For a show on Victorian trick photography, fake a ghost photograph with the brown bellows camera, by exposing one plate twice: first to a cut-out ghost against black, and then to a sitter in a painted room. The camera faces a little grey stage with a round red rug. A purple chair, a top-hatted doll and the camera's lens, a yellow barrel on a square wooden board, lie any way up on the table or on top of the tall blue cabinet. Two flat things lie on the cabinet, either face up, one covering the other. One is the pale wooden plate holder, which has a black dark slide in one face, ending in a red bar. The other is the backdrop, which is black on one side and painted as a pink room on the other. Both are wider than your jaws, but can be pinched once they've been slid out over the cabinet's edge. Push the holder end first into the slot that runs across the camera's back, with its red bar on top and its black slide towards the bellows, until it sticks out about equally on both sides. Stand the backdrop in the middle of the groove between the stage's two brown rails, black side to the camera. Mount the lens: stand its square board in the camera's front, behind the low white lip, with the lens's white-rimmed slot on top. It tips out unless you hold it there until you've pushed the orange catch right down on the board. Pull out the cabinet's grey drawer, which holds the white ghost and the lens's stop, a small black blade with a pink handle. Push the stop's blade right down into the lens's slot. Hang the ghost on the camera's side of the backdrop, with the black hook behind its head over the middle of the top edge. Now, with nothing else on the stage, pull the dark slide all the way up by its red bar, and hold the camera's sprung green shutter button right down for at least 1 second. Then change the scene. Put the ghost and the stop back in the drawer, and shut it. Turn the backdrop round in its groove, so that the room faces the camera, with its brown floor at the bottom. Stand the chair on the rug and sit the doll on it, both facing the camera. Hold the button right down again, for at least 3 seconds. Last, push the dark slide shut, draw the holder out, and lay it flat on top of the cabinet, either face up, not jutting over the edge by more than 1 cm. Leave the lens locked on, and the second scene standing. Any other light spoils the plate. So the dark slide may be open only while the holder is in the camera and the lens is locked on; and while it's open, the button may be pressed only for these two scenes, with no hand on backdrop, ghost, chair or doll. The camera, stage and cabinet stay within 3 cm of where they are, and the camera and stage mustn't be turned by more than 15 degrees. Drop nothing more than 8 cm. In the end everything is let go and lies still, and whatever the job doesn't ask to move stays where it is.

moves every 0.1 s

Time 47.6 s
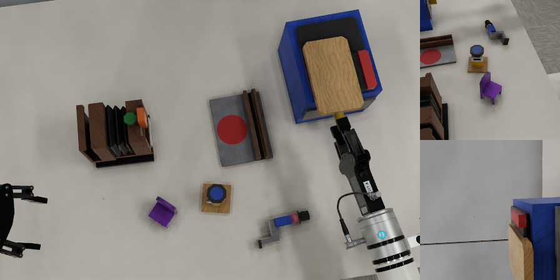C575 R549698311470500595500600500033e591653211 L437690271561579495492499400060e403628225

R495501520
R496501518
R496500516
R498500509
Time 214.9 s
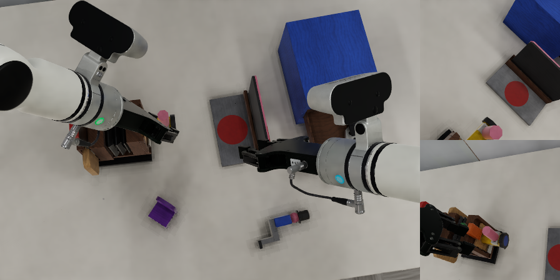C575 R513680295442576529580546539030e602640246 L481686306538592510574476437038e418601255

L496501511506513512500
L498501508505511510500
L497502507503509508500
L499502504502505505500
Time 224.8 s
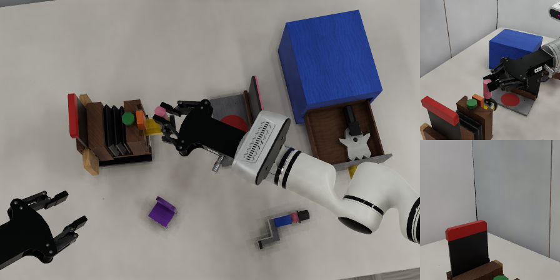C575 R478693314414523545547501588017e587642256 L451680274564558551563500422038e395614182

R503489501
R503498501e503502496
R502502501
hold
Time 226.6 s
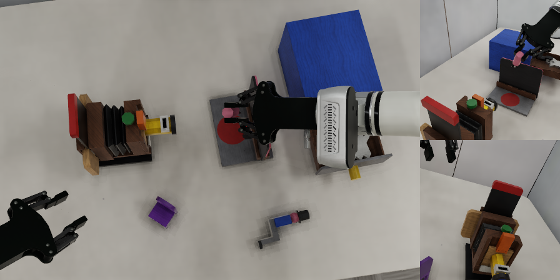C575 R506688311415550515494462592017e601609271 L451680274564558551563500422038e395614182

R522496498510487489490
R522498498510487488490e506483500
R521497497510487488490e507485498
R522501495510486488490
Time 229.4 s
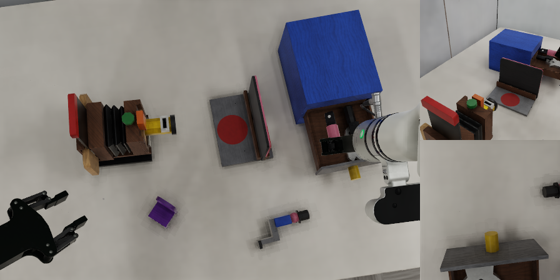C575 R549703303491597521401494485017e595588276 L451680274564558551563500422038e395614182

R504504501503496496490
R505504500503496496490e507518498
R502503501502497498490e511520496
R504504498
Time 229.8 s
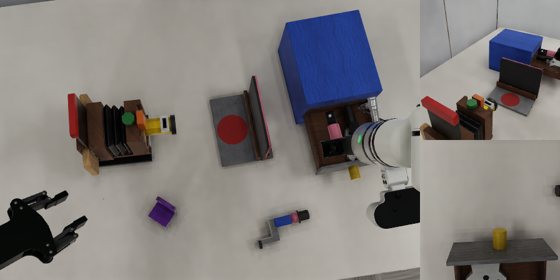C575 R550704303494597524402499481017e597593275 L451680274564558551563500422038e395614182

R502502499
hold
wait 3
R498499500497501504490
R498498499494502509490
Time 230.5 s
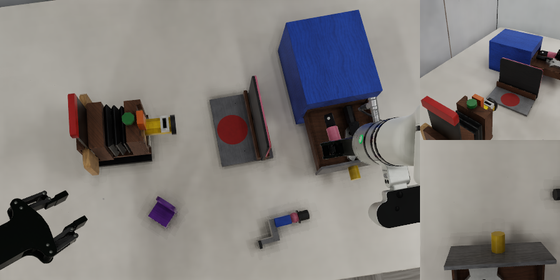C575 R549705302490597521402494480017e599593274 L451680274564558551563500422038e395614182

R502497501493505511490e524506485
R503497501493506511490e524511484
R506510498495505505490
R504518498498503501490
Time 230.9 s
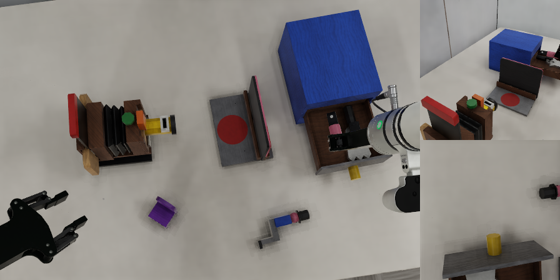C575 R550706303481597515403483486017e605597270 L451680274564558551563500422038e395614182

R499521498
R500521498e500523497
R500521498e501525496
R500522497
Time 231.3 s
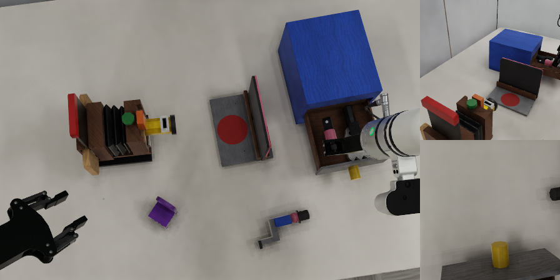C575 R550714303480597515403482486017e605604269 L451680274564558551563500422038e395614182

R499515497
R498507499
R500503499499500500514
R501502499500500500511
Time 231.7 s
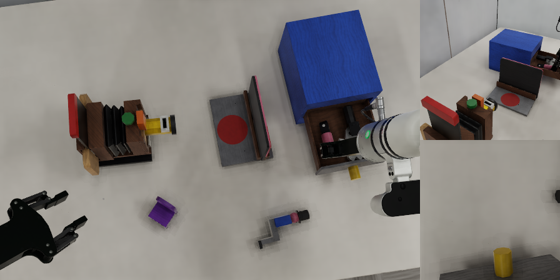C575 R550717303480597515403482486022e604607269 L451680274564558551563500422038e395614182

R501501498500500500508
R501501498
hold
hold
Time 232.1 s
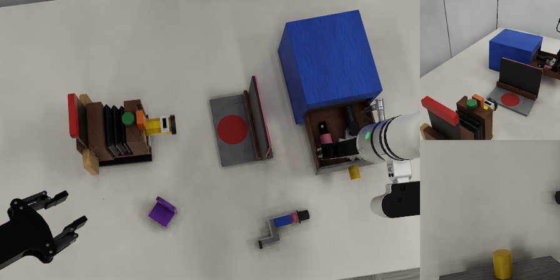C575 R550717303480597515403482486027e604606269 L451680274564558551563500422038e395614182

R504483498
R507467496500500499500
R511454496501499494500
R515451493500498491500e505469499
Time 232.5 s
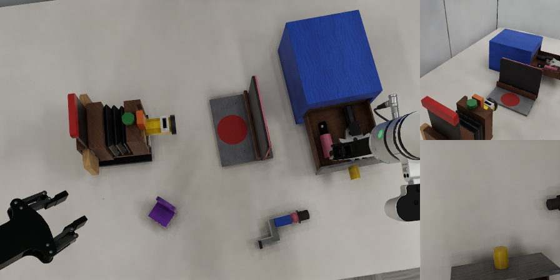C575 R552704300485598514402487485027e607598269 L451680274564558551563500422038e395614182

R512471492501497492511e503485498
R514497488500498493511
R509506487499498495507
R505504491500499497500
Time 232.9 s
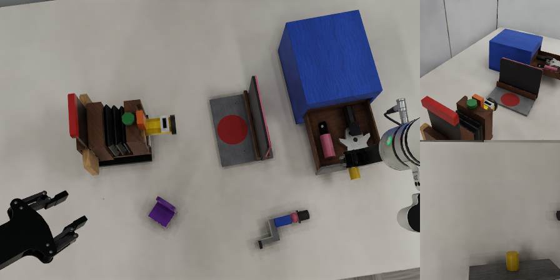C575 R557700296493599513402495483037e607595268 L451680274564558551563500422038e395614182

R504503493500499498500
R504503493500498498500
R504503494
R503503494500499498500
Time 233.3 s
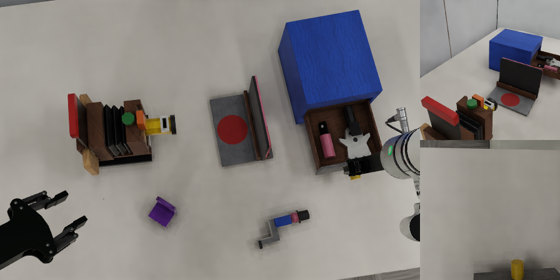C575 R558701293495599513402497481037e607595268 L451680274564558551563500422038e395614182

R503503495
R502503495500499498500
R502502497
R500500498
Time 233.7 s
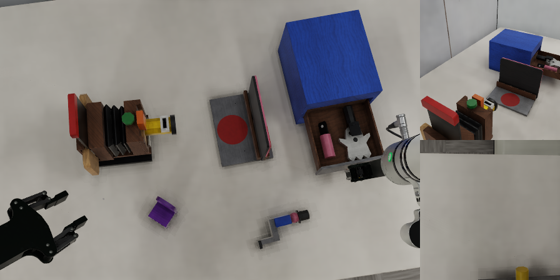C575 R559702292497599513402499481037e607596269 L451680274564558551563500422038e395614182

hold
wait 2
R500515502
R499530504
R499527501
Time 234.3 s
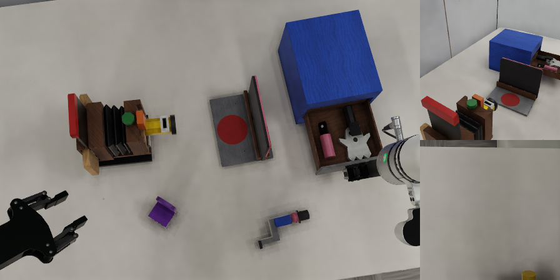C575 R560709293497599514402500481037e606601269 L451680274564558551563500422038e395614182

R496521500
R498522502
R498519500e498520497
R498512500e500516496
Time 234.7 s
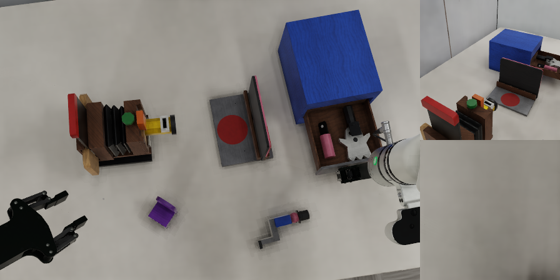C575 R559716294497599514402500481037e605607269 L451680274564558551563500422038e395614182

R499506499499500500464
R500502499499500500464
R499500500500500501476
R499500501500500501485
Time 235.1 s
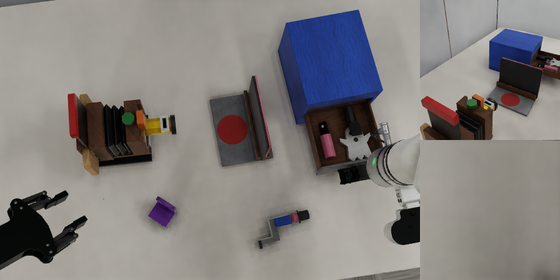C575 R559717294497599513402500480016e605609268 L451680274564558551563500422038e395614182

R499500500500500500485
R499500500500500500485
R497500512
R495499523
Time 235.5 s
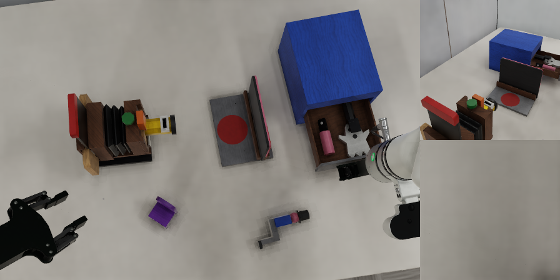C575 R559717296497599513402499480016e603609269 L451680274564558551563500422038e395614182

R494499528
R493500528
R493500529
R494500526
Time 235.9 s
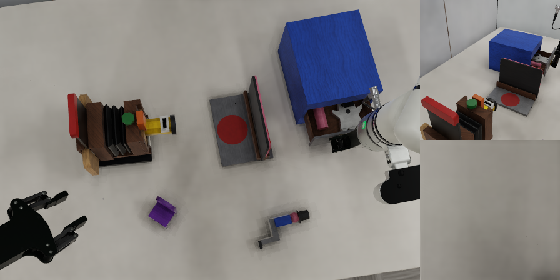C575 R556717308497599513402499480016e598609272 L451680274564558551563500422038e395614182

R495500517e492507503
R496500513e493507501
R497500512
R497500512
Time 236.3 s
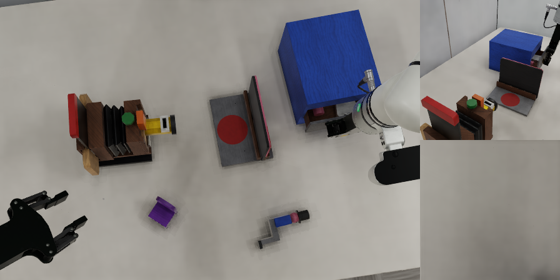C575 R555717313497599513402499480016e595611273 L451680274564558551563500422038e395614182

R497500510
R497499508
R498500505
R498500505
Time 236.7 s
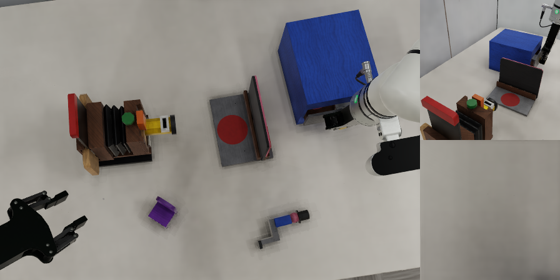C575 R555717316497599513402500480016e593612274 L451680274564558551563500422038e395614182

R498499506
R498499507
R498500506
R498500504
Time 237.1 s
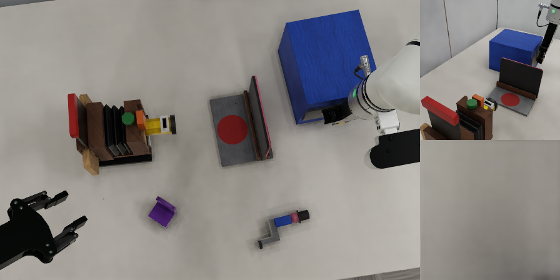C575 R554717318497599513402500480016e591612275 L451680274564558551563500422038e395614182

hold
hold
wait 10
R499499501501500500514
R499499501501500500509
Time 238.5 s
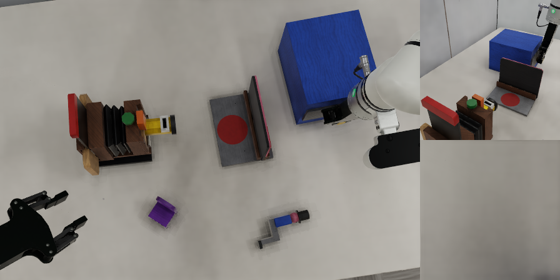C575 R554717318497599513402500481021e591612275 L451680274564558551563500422038e395614182

R499500501500500501507
hold
hold
hold
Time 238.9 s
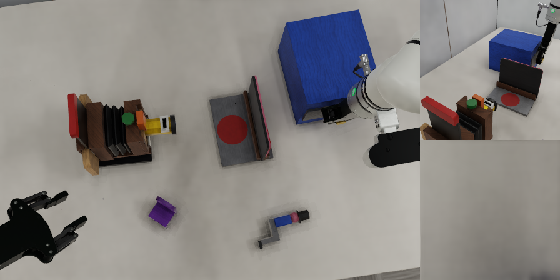C575 R554717319496599513402499481025e591612275 L451680274564558551563500422038e395614182

R501489498
R501478497
R502471499
R502471499
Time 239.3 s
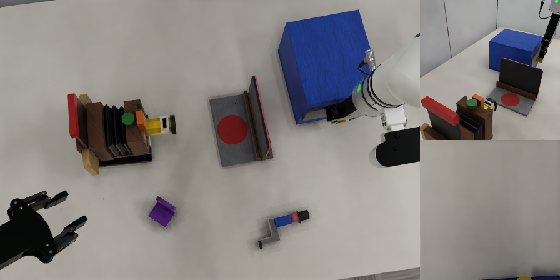C575 R554709317496599512402499481025e593607275 L451680274564558551563500422038e395614182

R489468495500500497500
R475464491499499495500
R464471492499497497500
R464481493498498498500e471499510
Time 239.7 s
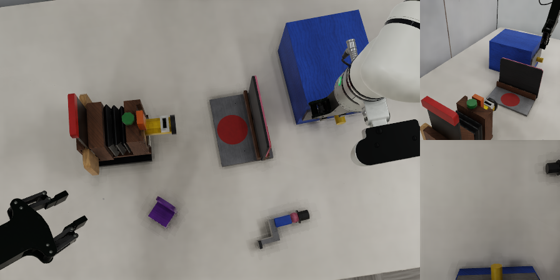C575 R544697314501599511402503480025e587600279 L451680274564558551563500422038e395614182

R468488493497499498500e471504508
R467494496496500499505
R466498499496500500505
R466499499496500500500
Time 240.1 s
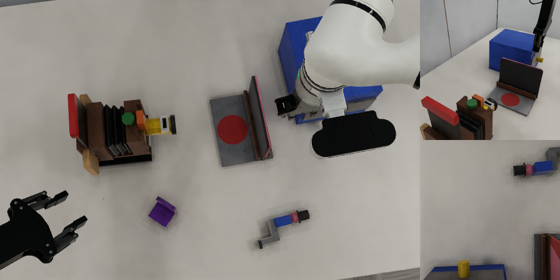C575 R532694314503600507402504481029e575602281 L451680274564558551563500422038e395614182

R478499498497500500500
R482498501497500501500
R485497505497500502500
R484497505
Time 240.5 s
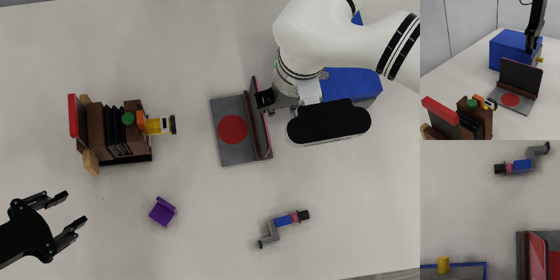C575 R525693315501600503402502481029e566602282 L451680274564558551563500422038e395614182

R488498503498501501500
R489498502
R491499502
R492499502499500501500
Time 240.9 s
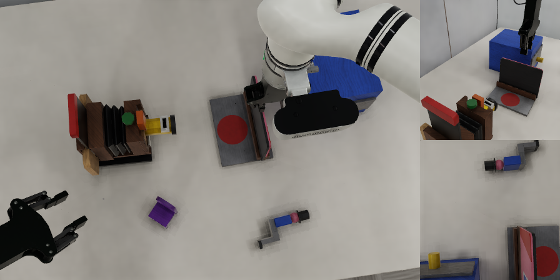C575 R522693317501600502402501482029e561602281 L451680274564558551563500422038e395614182

R493499502
R493499501498501501500
R492499501
R494499500
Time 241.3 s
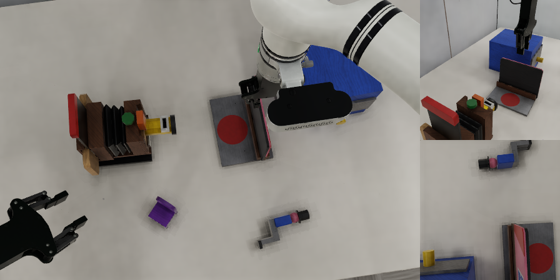C575 R520692318500600500401500484029e557602281 L451680274564558551563500422038e395614182

R496499498
hold
hold
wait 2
R499515500
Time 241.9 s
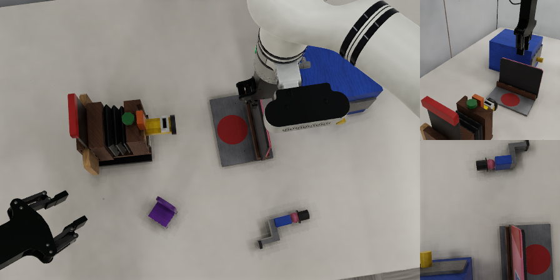C575 R519693318499600500401499483029e556603280 L451680274564558551563500422038e395614182

R500530500
R500528498
R500523498
R500523500
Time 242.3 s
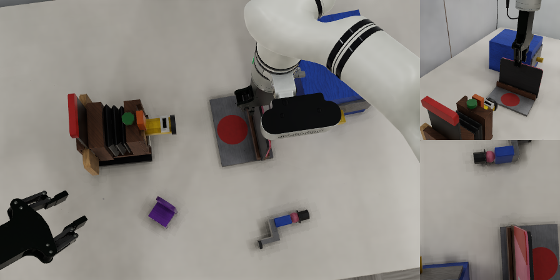C575 R519703318499600500401499483029e553608279 L451680274564558551563500422038e395614182

R500516498
R500510498
R500508500
R500506500500499501471
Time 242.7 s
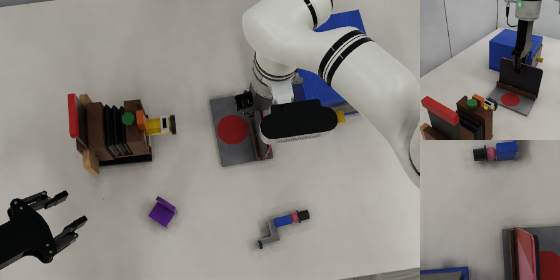C575 R519707317499600500401499483023e551610278 L451680274564558551563500422038e395614182

R500502499500499501471e503503500
R501500500500500500483
R501500501500500500494
R500500500500500500494
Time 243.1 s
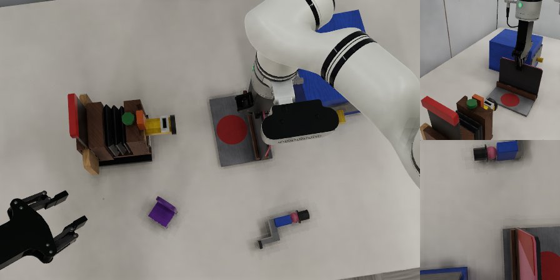C575 R519707317499600500401499483007e552611278 L451680274564558551563500422038e395614182

R500500500500500500494
R500492500
R500484500
R501480501
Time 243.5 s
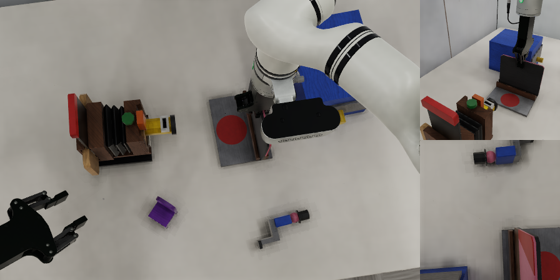C575 R519704317499600499402499483007e553609279 L451680274564558551563500422038e395614182

R501479502
R500487502
R500495502
hold
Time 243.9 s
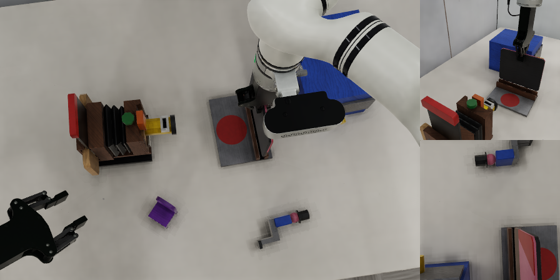C575 R519699317499600500402499483007e555606280 L451680274564558551563500422038e395614182

hold
R499497499500509500494
R497494497501517501494
R497493497501518501494
R499494499501518501494
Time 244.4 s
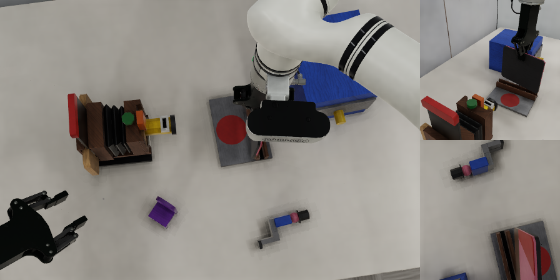C575 R517697316497600501400497506007e558606280 L451680274564558551563500422038e395614182

R499494499501519501494
R499495499500518501494
R499495500500518501494
R499495499500519501494
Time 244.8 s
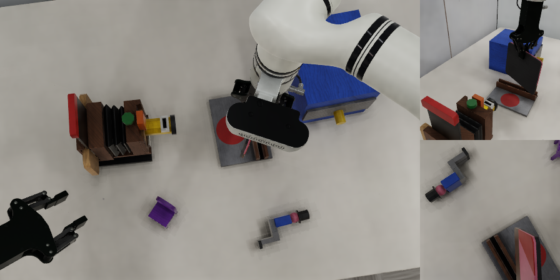C575 R517696315496600502406496534007e560605281 L451680274564558551563500422038e395614182

R499495499501519501494
R500496500501519501494
R500497500500518502494e507505500
R500497501500518502494e507506499
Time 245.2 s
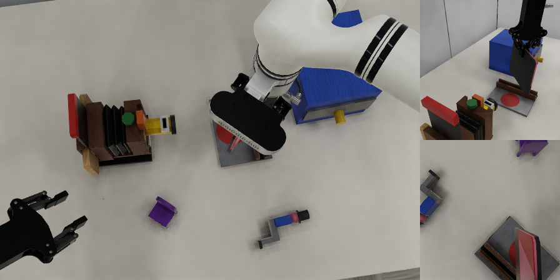C575 R516694315494600503419494559007e562605281 L451680274564558551563500422038e395614182

R502498499500518501494
R500498499500518501494
R501498501500519501494
R501498501500519501494
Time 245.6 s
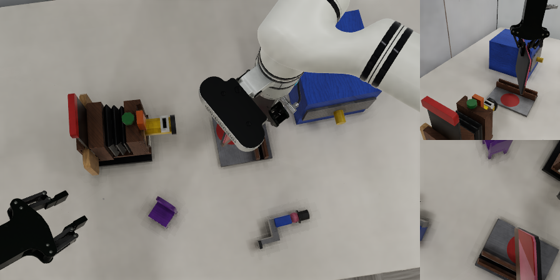C575 R516693314494600504439493579007e564606281 L451680274564558551563500422038e395614182

R500498501500518502494
R501498501500518502494
R501499501500519502494
R501499502500519501494
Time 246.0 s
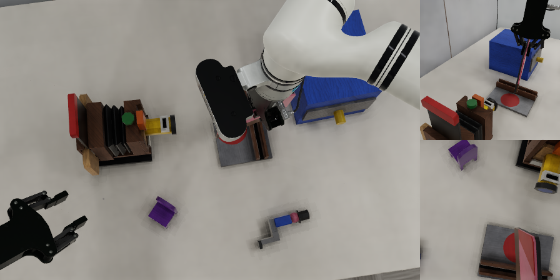C575 R516693314493600505464492593007e566606281 L451680274564558551563500422038e395614182

R501499502500519501494
R501499502500519502494e503508498
R501500501500518502494e503509498
R503503500499518501494
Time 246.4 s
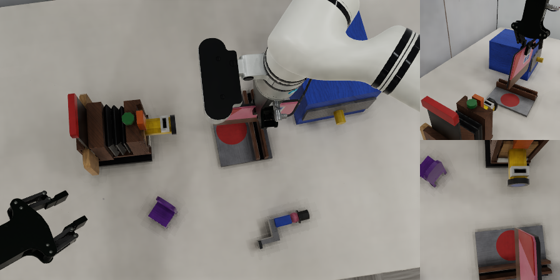C575 R516692315492599507492492599007e567608280 L451680274564558551563500422038e395614182

R501502500499518501494
R501501501500519501494
R501501501500519501494
R501502501499518502494
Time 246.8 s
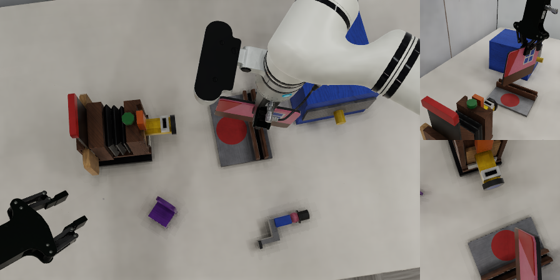C575 R517693315493599508520493598007e568609280 L451680274564558551563500422038e395614182

R501502501499518502494
R501502501499519501494
R500502501499519501494
R501503501499518501494e498509497
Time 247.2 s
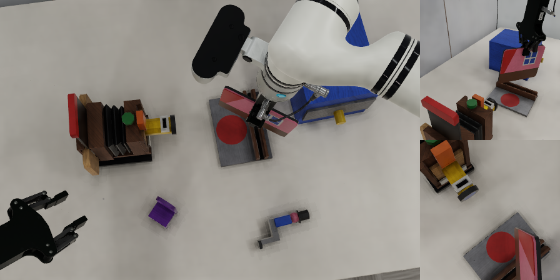C575 R517693316493599509547495588007e568611280 L451680274564558551563500422038e395614182

R501503501499518501494e498510497
R503505500499519501494
R501504500499519501494
R501504501499519501494
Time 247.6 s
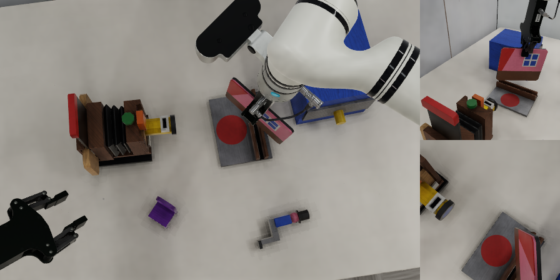C575 R518695316494599509570498572007e567613279 L451680274564558551563500422038e395614182

R501504501499518501494
R501504501499518501494
R501505501499519500494
R501505501499519500494
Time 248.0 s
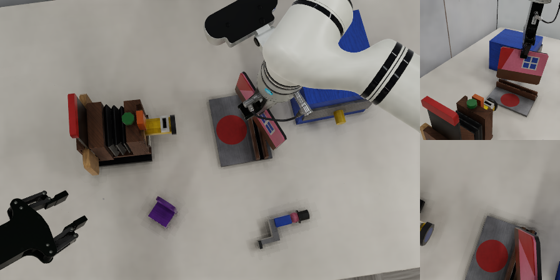C575 R519697316496599509587499549007e566615279 L451680274564558551563500422038e395614182

R500505501499519500494
R500505501499519501494
R500505500499518501494
R501505500499518500494
